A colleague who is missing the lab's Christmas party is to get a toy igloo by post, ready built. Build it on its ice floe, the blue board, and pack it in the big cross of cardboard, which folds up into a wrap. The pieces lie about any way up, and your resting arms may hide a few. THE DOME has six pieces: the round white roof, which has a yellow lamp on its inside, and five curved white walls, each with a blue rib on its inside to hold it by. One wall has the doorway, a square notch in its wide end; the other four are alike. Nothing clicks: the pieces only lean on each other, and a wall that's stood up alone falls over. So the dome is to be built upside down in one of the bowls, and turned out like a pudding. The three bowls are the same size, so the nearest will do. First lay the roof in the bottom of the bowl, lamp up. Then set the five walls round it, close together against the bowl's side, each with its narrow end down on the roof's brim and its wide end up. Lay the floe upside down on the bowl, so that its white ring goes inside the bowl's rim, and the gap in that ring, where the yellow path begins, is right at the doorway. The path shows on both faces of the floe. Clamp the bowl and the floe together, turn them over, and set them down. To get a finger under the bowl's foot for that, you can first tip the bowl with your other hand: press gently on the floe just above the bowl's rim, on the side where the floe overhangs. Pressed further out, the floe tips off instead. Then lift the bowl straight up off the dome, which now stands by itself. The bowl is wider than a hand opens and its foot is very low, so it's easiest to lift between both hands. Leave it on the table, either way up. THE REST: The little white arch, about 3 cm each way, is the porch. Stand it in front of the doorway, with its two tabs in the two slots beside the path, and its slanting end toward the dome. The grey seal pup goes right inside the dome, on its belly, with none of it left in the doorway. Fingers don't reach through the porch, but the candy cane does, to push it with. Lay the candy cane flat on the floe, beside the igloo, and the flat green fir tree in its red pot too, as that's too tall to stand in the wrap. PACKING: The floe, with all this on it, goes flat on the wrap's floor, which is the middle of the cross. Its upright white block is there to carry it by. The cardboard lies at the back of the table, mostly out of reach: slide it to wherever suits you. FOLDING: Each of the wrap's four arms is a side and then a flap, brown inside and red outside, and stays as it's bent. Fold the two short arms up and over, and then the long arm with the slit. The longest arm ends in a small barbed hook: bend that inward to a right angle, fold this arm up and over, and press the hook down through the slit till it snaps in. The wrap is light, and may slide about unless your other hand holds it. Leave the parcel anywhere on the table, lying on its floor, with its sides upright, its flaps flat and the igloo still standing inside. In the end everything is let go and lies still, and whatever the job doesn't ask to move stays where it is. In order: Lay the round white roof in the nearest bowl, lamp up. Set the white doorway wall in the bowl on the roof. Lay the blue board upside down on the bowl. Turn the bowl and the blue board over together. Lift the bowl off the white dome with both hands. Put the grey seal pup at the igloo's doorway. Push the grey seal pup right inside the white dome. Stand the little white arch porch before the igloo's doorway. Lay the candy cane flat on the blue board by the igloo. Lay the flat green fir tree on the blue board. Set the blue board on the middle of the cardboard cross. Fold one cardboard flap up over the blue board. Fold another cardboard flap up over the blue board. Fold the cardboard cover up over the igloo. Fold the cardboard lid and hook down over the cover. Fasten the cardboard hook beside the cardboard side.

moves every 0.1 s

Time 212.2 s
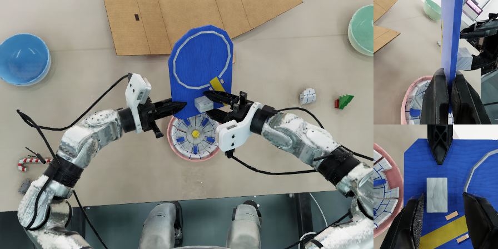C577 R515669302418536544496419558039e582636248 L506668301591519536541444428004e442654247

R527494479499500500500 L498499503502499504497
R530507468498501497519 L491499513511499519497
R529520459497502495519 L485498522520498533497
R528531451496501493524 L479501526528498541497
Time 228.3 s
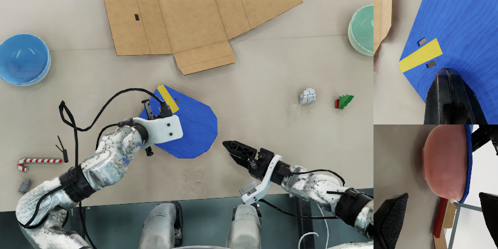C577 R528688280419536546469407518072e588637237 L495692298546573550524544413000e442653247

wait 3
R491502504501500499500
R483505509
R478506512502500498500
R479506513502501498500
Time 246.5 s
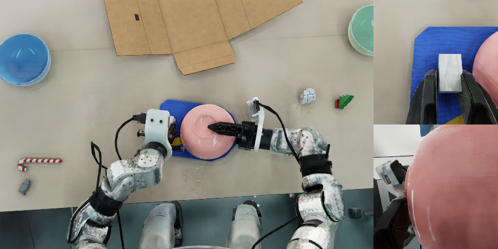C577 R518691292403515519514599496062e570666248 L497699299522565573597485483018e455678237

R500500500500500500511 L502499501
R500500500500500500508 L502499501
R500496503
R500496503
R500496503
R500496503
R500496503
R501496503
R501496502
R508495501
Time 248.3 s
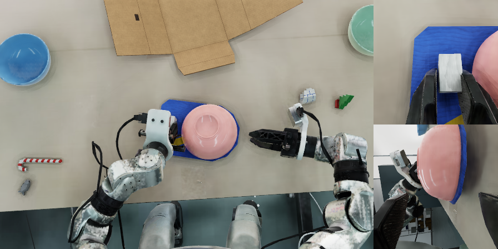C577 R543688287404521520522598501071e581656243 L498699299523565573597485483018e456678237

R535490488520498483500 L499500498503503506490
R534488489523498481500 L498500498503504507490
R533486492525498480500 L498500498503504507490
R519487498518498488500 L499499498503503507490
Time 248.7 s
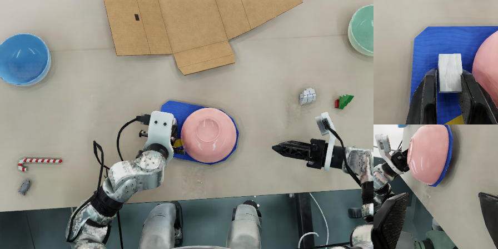C577 R556686281411538525544587523071e588650234 L498700298522565573597492478018e455678237

R506489503511499496500 L499499498503504507490
R500492505505500500500 L498499496503507507490
R501494503 L498499494504510506490
R502495503 L498500491503515504490
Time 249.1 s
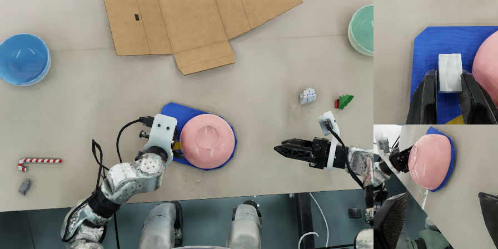C577 R556685282412539525545584528071e589648233 L498700296525564572595499468018e452676237

R502495503 L499500489502519502490
R502495502 L498503491501514501490
R502495502 L500504494500507500490
R502495502 L500502498
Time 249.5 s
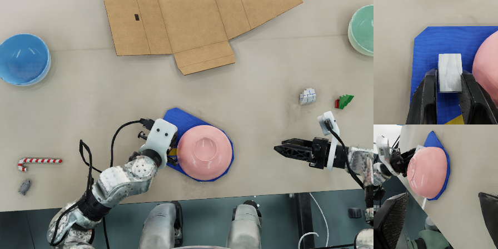C577 R556685282411539525545584529071e589648233 L499701293536564568589500454018e448674236

R502495502 L497500500
R502495502 L496501500501499501514
R502495502 L496501501501499501513
R502496502 L496501501500499501509
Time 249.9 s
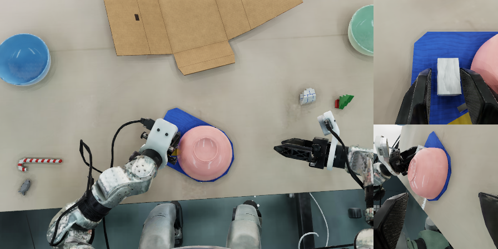C577 R556685282411539525545584529071e589648232 L499700294537562569588499453029e448674236

R502496502 L494504499
R502496502 L494504499
R502496502 L494504500
R502496502 L494504500
R502496502 L494504500
R502497501 L494504500
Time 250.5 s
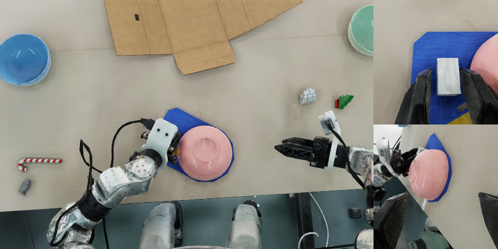C577 R556684282411538526545584529071e589648232 L499700294537563569588499453029e448674236

R501498501 L494504500
L495503500
L496502500
L497501500
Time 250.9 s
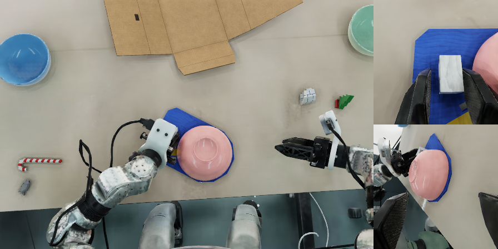C577 R556684282411538526545584529071e589648232 L499701294536563568588500453029e448674236

L497501500
L498501500
L498501500
L498501500
hold
hold
L498501500
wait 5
R491506500512489491500 L497494495
R482512500524478481500 L494487489
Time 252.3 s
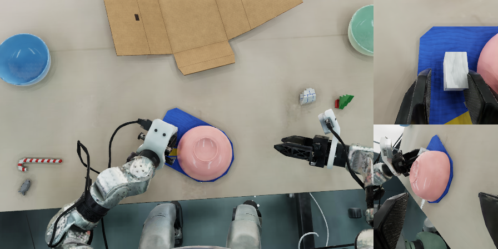C577 R555684283411539525546580539071e589648232 L497700293535564569589500455029e446673235

R475518499533469475507 L492480482500502499500
R473521498535466476507 L491476480501503498500
R472520498535466480506 L490479481501506497507
R472518498536465482500 L490483484502508496507
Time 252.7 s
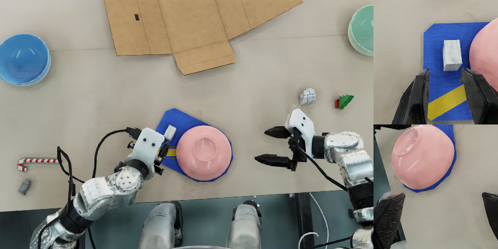C577 R545689282416553511537543582079e588651233 L492694286537564568588500452033e441669230

R474516497532468486500 L493488486503511495510
R476514496529470488500 L496488490504512494507
R480512495524475491500 L498489493505513495511
R483510495520479493500 L499490493505515496508
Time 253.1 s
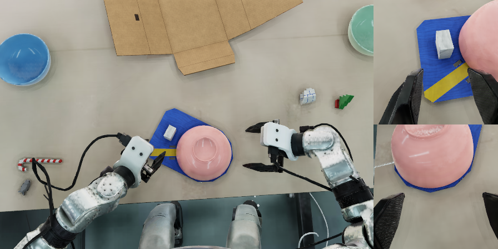C577 R538694280420560503510510599079e586654235 L490691281550560562580496439047e435664224

R489507496512487496500 L501492492505517497512
R494504498506493497500 L503494491505519498509
R496502499502497499500 L506498490504522500511
R496502499 L507502488503524502507
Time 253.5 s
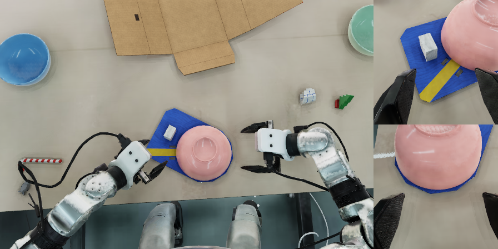C577 R537694280421562501503503600079e586655236 L491689278566556551562498422061e433660221

R496502499 L509508485501525504500
R497502499 L509510485500524504500
R497502499 L509513487499521505500
R497502499 L509514490498518505500
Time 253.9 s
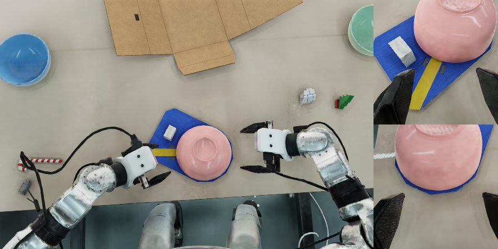C577 R537694280421562501503502600079e586655236 L495692273575559531538501408062e433659224

R497502499 L506510494498511504500
R497502499 L502506496499505502500
R497502499 L500503498
R497502499
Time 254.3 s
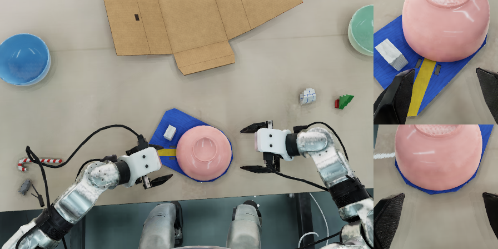C577 R537694280421562501503502600079e586655236 L496694272575561526532501405062e433659226

R497502499 L500502499
R497502499
R498501499
hold
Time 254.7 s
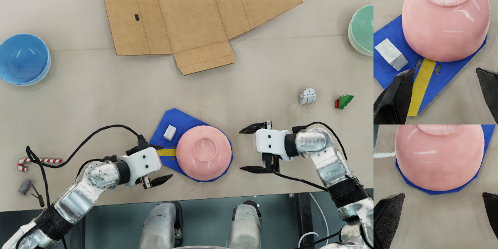C577 R536695279421562500502502600079e586655236 L496694272575561526532501405062e434660226

hold
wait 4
R496506500 L505505501
R492511499 L509510502
R494510500 L507509502
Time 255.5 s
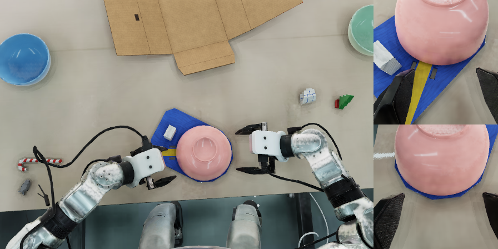C577 R534697279421561500501502600079e585657236 L498696272576560524531499405062e435662227

R496509500 L505508503
R496509500 L505507503
R495508500 L506507503
R497507501 L504505503
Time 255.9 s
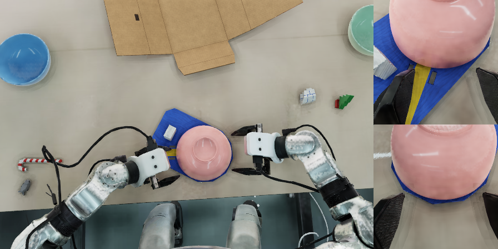C577 R532699279421561500501501600079e584658236 L500699272576560524531499405062e436664228

R497505501 L504504503
R497505501 L505503504
R496504500 L506503504
R495504500 L506502504
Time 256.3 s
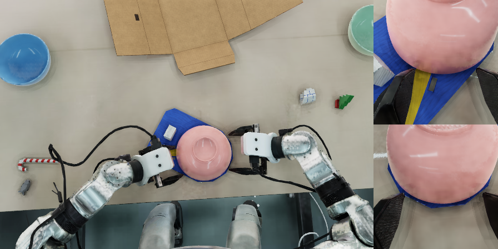C577 R530701279421562500501501600079e583659237 L502700273576560524531499405062e437665230

R496503500 L503501502
R498502500 L501500502
hold
hold
L500499502
L500499502
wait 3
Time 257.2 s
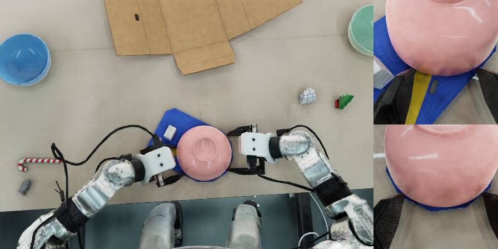C577 R530701279421562500502502600079e583660237 L502700273575561525531500405062e438666230

hold
hold
R498500499 L502500500
L502500500
R498499499
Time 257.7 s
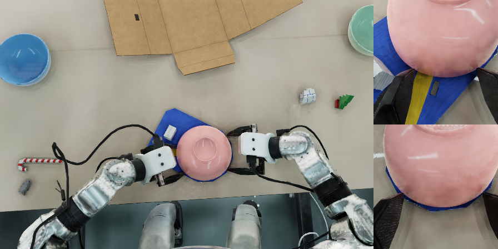C577 R530701279422562500502502600079e583660237 L503701274575561525532500405062e438666231

hold
R493499499 L507499500
R491499498 L509499500
R490499497 L510499500
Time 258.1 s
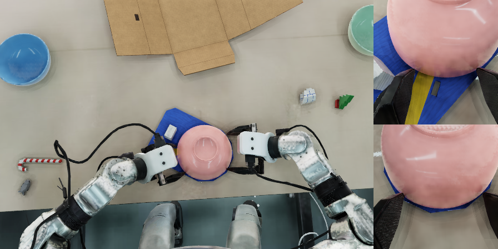C577 R530701280423564501503502600080e583659238 L503701274574563525532501405063e439666231

R489499496 L508499499
R489499496 L507499498
R489499495500498503500 L506499498
R490499496500498503500 L506499498
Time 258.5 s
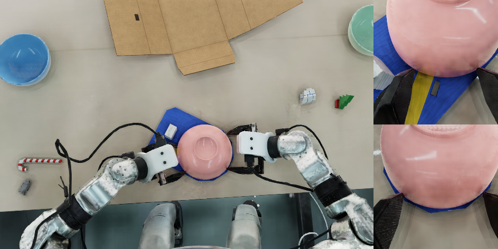C577 R530701280424565502504501600080e583659238 L503701274573563525532501405063e439666232

R490499496500498503500 L506499498
R490499495500498503500 L506499498
R490499495500498503500 L505499498
R490499496500498503500 L505499498
R490499496500498503500 L505499498
R490499496500498503500 L505499497
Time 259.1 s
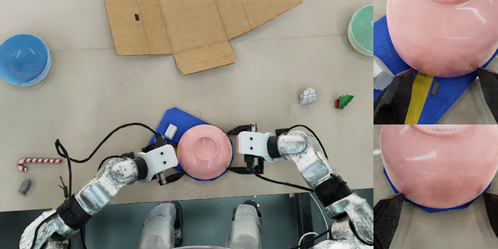C577 R530701280424565502504501600080e583659238 L503701274573563525532501405063e439666232

R490499496500498503500 L505499497
R490499496500498504500 L505498498
R490499496500498504500 L505498498
R490499496500498503500 L505499497
R490499496500498503500 L505499498
R490499496500498503500 L505498498
R490499496500498503500 L505498497
R490496496500498503500 L505496498
R490494496500498503500 L505493498
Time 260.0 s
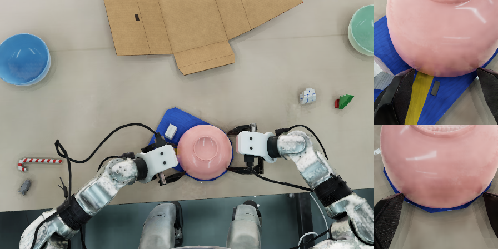C577 R530701280424565502504502600080e583659238 L503701274573563526532501405063e439666232

R490491495500498504500 L506491498
R490489495500497504500 L507488498500501497500
R489485496500497505500 L508484499500501496500
R488482496500497505500 L509481499501501496500
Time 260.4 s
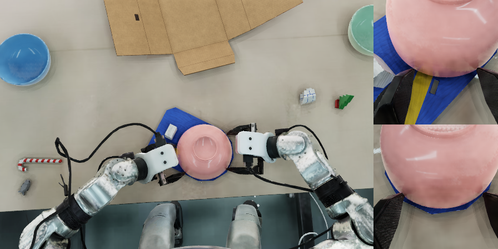C577 R529700280425566502505501600080e584658238 L503699274572564526534500406063e439665233

R487477496500497505500 L510477499501502496500
R486474495500497505500 L511474499501502496500
R486471495500497506500 L511471499501502495500
R485471494500497506500 L511471498502502495500
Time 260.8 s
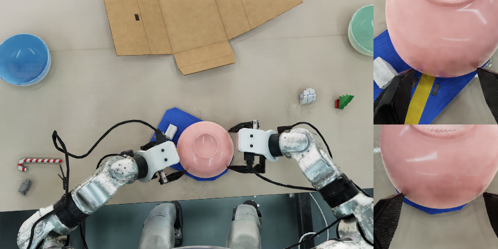C577 R529694280426567504506501600081e585655238 L503694275571565526534500406063e439663235

R485470494500496507500 L511470498502503495500
R485470494500496507500 L511470498502503495500
R485470493500495507500 L511469498502503494500
R485470492500495507500 L511470497501503494500
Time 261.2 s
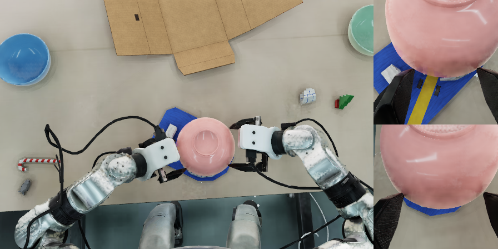C577 R529687281426567505507501600081e586651239 L503687275570566527535500406063e438661237

R485477492500495507500 L510477498501503494500
R485484492500495507500 L510484498501503494500
R485489493500494507500 L511488498502503494500
R486489493501494507500 L511488498502503494500
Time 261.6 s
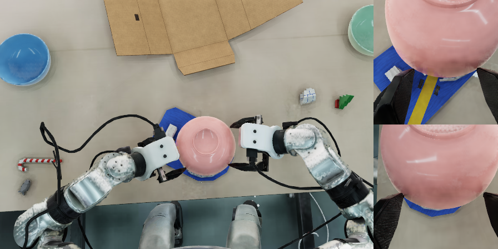C577 R529685281426567505508501600081e586650239 L503685275570566526535500407064e439660238

R486490493501494507500 L511488498502503494500
R486490493500494507500 L511488498502504494500
R486491493500494507500 L511488498503504494500
R486491493500495506500 L511488498503504494500
R486491492500495506500 L511488498503504494500
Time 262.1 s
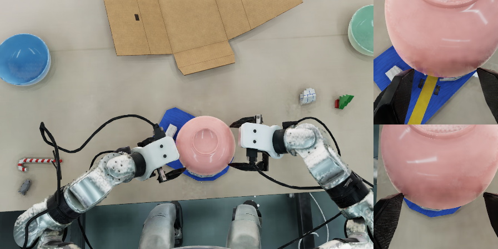C577 R529685281426567505508501600081e586650239 L503685275570566527536500407064e439660238

R486491492500494506500 L512488498502504494500
R487491493500494507500 L512488498502504494500
R487491493500494507500 L512488498502504494500
R487491492500494507500 L512489498502504494500
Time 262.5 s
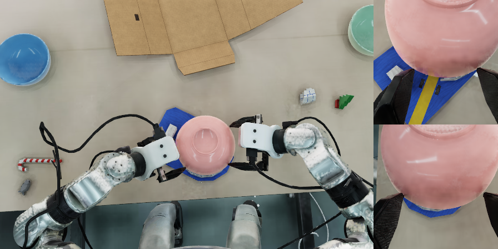C577 R529685281426567505508501600081e586650238 L503685275570566527536500407064e439660239

R487491492500494506500 L512489497502504494500
R487491492500494506500 L512489497502504494500
R500492489500497506500 L525488496502507493500
R513493486500500506500 L540487495502510493500
R521492484500502507500 L548488493502512494500
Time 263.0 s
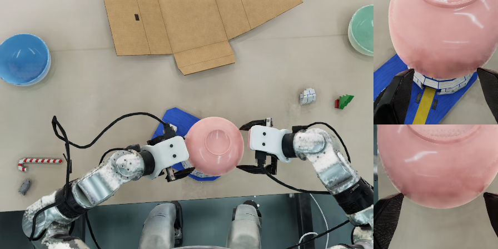C577 R536686279428569508513502599081e588648234 L510683275573564524530501405064e443661243

R518488486502502508500 L546492493501511496500
R517486487503501509500 L546492493500511496500
R518486489503502509500 L546492493500511496500
R519485490504501509500 L547491493501511495500
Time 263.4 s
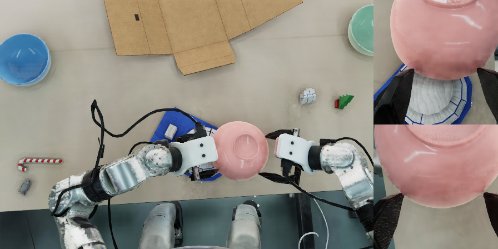C577 R549688275429569514524504597081e591642225 L523683274574565516520501402064e453661252

R519484491504501509500 L547491493501511495500
R520484492505502508500 L547491493501511495500
R520485493505502508500 L547490493501511495500
R518489495506501508500 L545494493501511495500
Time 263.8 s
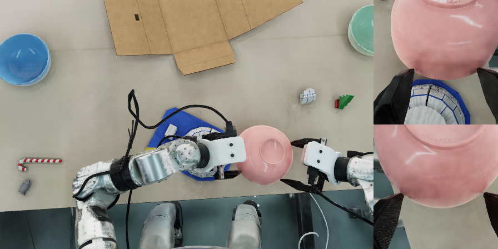C577 R562689272430569521533506594081e592638220 L536683274575566508510501400064e464660258

R517493496506501507500 L543498494501510494500
R516499495506501506500e500507495 L541503492501510494500
R516503495505500506500 L540505492501510494500
R515507494505500506500 L539506492501510494500
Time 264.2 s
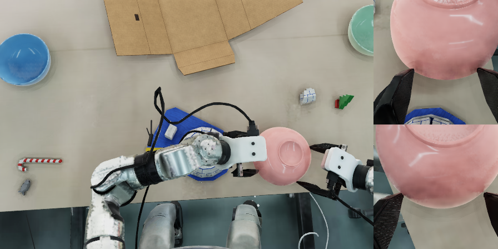C577 R572692271431567528541505591082e592641218 L546687274575566503503501400064e472660260

R514509493504500505500 L537505491501510494500
R507504494503498503500 L529499490501508494500
R502505496503496503500 L523499491501507494500
R499507496503496503500 L521500491501507494500
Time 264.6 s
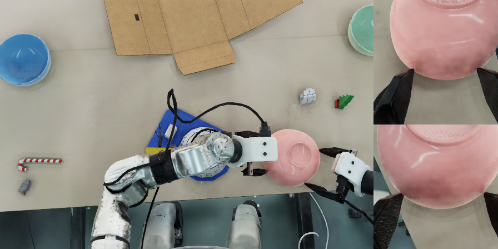C577 R578696270431565532545504589082e592646217 L552692275575566500498502400064e477660259

R497506496502496503500 L519499490501507495500
R494506496502495502500 L516499489500506494500
R492506496501494502500 L514499489500505494500
R491506496501494502500 L515499489500505494500
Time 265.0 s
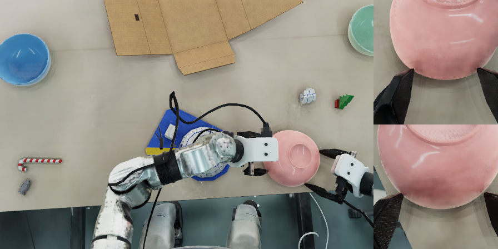C577 R579700270432565533546504588082e591650218 L553696275575566499497502400064e479661259

R490503496501494502500 L515495489500505494500
R489502496502494503500 L515495489500505494500
R489503497502494503500 L515495489500505494500
R489501497502494503500 L515494489501505494500
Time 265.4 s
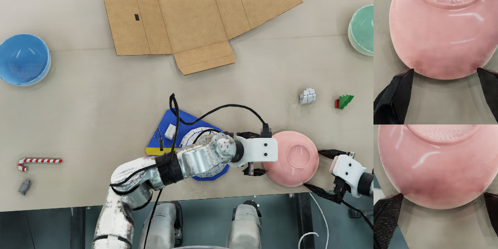C577 R579702270432565534547503588082e591651218 L553698275575566499497502400064e479662258

R489502496501493503500 L515493488500505494500e507506495
R488503495501494503500 L516493487500505493500
R489503494500494503500 L516490487500505493500
R489503494500495503500 L517486487501506492500
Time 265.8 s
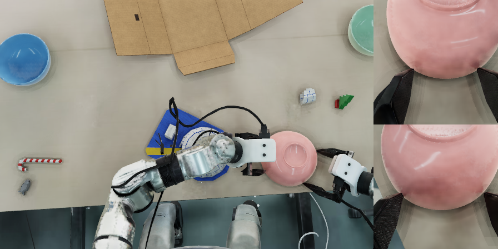C577 R579702271432565533545502589082e590652219 L553701275574567500498502400064e480664257

R489502494500495503500 L518485487500506492500
R489502494500495503500 L518484487500506492500
R489501494500495503500 L518484487500505492500
R489501494500495503500 L518484487500505492500
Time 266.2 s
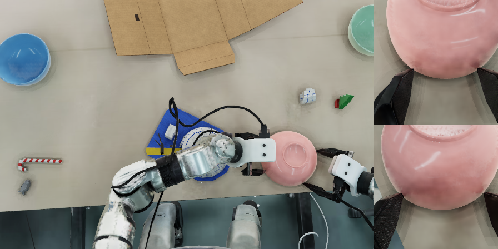C577 R579702271432565534545502589082e590652219 L553701275574567499498502400064e480664257

R489501494500495503500 L518484486500506492500
R489501494500495503500 L517484486500506492500
R489501494500495503500 L518484486500506492500
R489501494500495503500 L518484487500505492500
R489501494500495503500 L518484487500505492500
R489501494500495503500 L518484486500506492500
R493501492500495503500 L513483487500506492500
R497500490500495503500 L508483487500506492500
R501498488499495503500 L504481488500505492500
R505496488499497502500 L501482490500504493500
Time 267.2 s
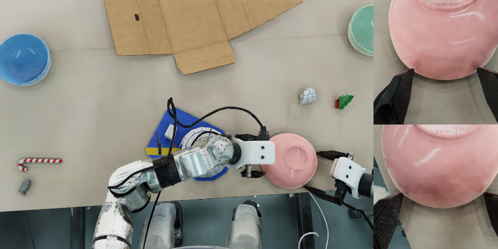C577 R578702268429564530541503591082e590652219 L553698274577564498494503400064e478664257

R508486491 L497476493500503495500
R512476494 L492472497499502497500
R511461496 L491460500
R506450500 L495449498
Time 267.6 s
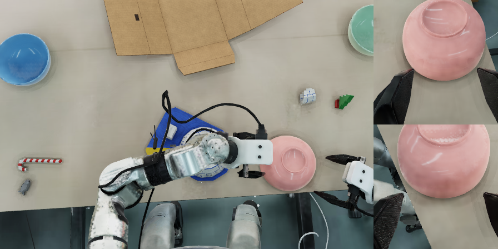C577 R582696266429565529541503591081e591648217 L550690273578562497493503400064e474662259

R501463502 L498463497
R498480505502500503500e501484503 L499482497
R500493504e500494504 L500494499
R502498500 L500495500
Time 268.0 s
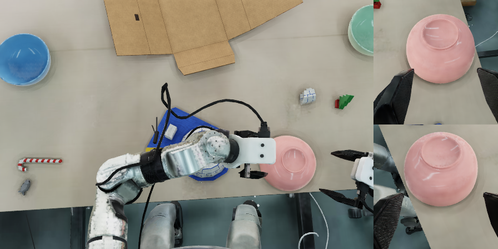C577 R581686267428563529539503592081e592641217 L550682272578562496492503400064e474658260

R503500498 L500495500
R503499499 L501495500
R503499499 L501495500
R503498499 L501495500
R503498499 L501495500
R503498499 L501495500
R503498499 L501495500
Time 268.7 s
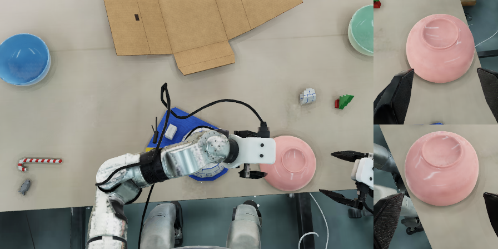C577 R581687266428563529540503592081e592641217 L550682272578562496492502400064e474658261

R503499499 L501495500
R502499500 L501496500
L501498500
hold
